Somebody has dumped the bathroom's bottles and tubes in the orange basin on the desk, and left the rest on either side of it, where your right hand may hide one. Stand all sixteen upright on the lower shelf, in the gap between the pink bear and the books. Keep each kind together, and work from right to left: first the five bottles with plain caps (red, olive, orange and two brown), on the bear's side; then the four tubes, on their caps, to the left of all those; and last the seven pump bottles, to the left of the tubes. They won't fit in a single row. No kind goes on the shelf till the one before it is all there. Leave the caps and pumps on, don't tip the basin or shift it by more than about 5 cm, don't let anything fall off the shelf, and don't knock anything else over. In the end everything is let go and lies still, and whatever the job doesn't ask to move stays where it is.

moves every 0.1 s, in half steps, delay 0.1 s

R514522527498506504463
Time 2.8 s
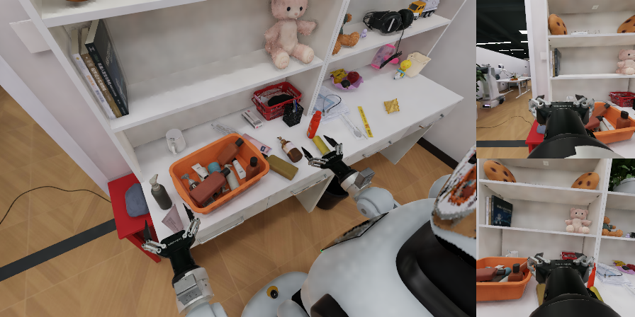C552 R568655397452497587587490548102e653654253 L449637318453505588588499547102e534652176

R526546554494512506463
R542570582490520505473e507534565
R551580592490522505491e514534579
R547588594490518501500
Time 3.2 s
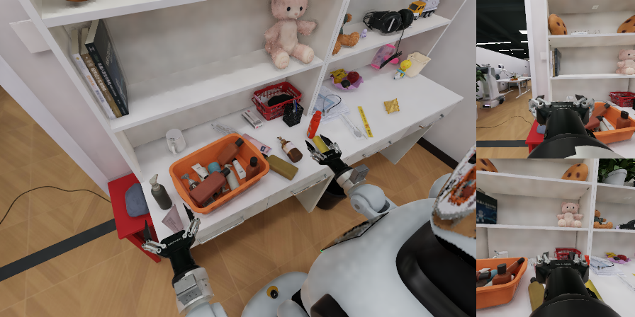C552 R575665409461499592592497539067e651659260 L449637318453505588588499547102e534652176

R552590598488520501500
R558588601486524499500e488536579
R560588601486524499500e491530586
R554586599486520497500
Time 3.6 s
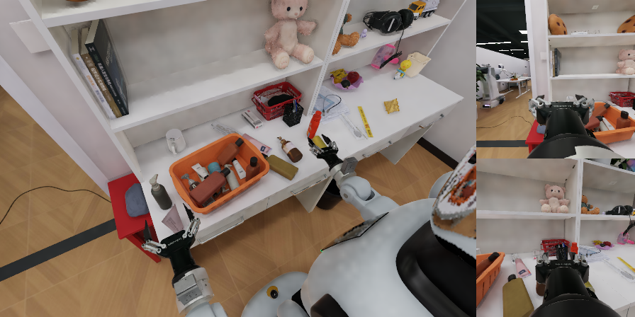C552 R586682428476507597597501524066e648666274 L449637318453505588588499547102e534652176

R558588599484522497500
R561580595486524497500
R559574591486522497500e473518582
R534546553490512497500e492506554
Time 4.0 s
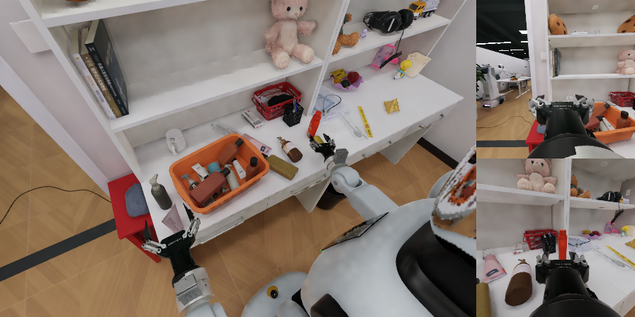C552 R598700447492518598600501508066e642672288 L449637318453505588588499547102e534652176

R512514521
hold
hold
hold
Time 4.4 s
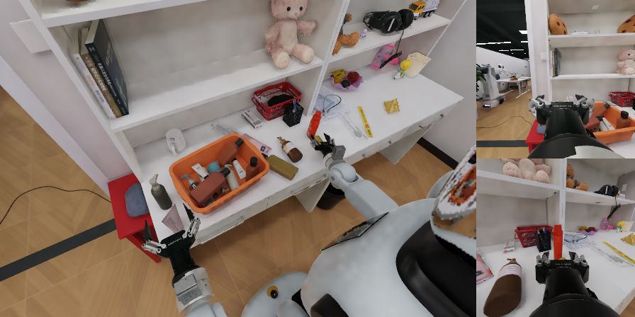C552 R600704451495521598600500505066e641673294 L449637318453505588588499547102e534652176

hold
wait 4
R498504522
R497508544502502500500
R498508552
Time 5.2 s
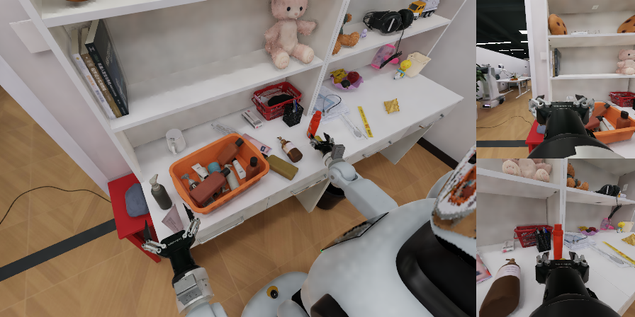C552 R600704454495521598600500505066e641673296 L449637318453505588588499547102e534652176

R498510548
R501510542
R499508538
R497508532e497496534
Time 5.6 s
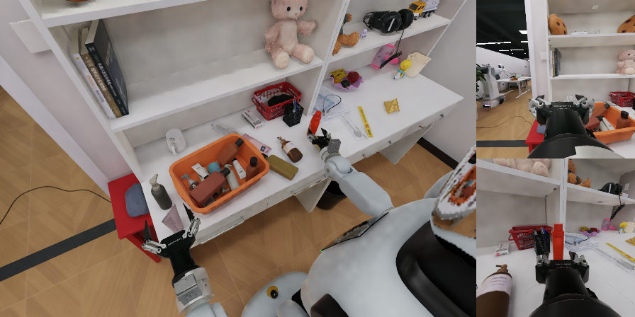C552 R600706463496520598600500504066e637674304 L449637318453505588588499547102e534652176

R500506528e500496530
R500504526
R498506522
R499502514500500500460
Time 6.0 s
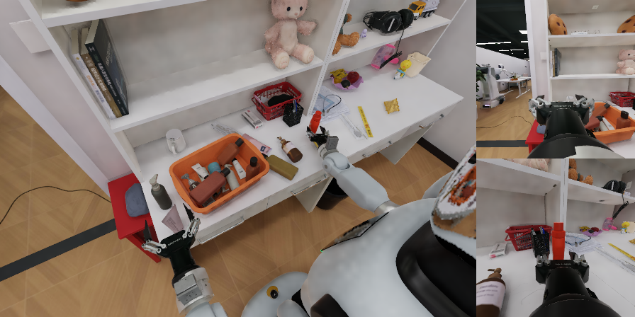C552 R600707469496520598600500504066e636673310 L449637318453505588588499547102e534652176

R500500504500500500460
R500500500500500500460
R500500500500500500461
R500500500500500500462
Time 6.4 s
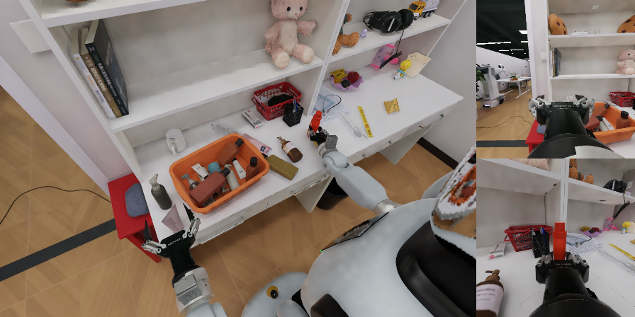C552 R600707470496520598600499504039e636673311 L449637318453505588588499547102e534652176

R500500500500500500462
R500482500
R500464500
R500438500
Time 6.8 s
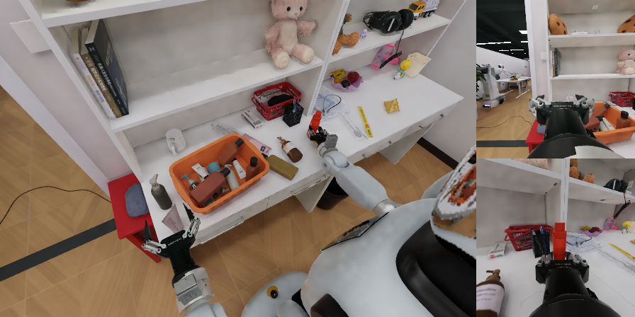C552 R599706470496521598600499505039e636673311 L449637318453505588588499547102e534652176

R504424502
R502444504
R502472502
R504494500
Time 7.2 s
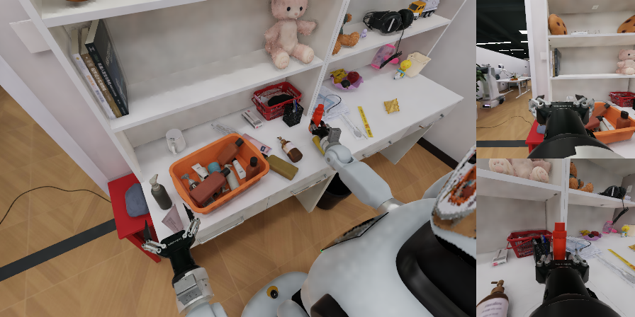C552 R599697470496521598600499505038e638673311 L449637318453505588588499547102e534652176

R502494500
R502492502
R502492502
R502494500
R502496500
hold
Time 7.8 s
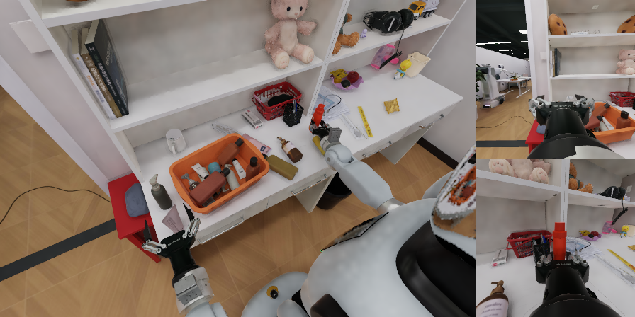C552 R600696470496520598600499504038e638673311 L449637318453505588588499547102e534652176

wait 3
R478474502500500506490
R454448504499502510490
R424416502501500512490
R404408494501496512490
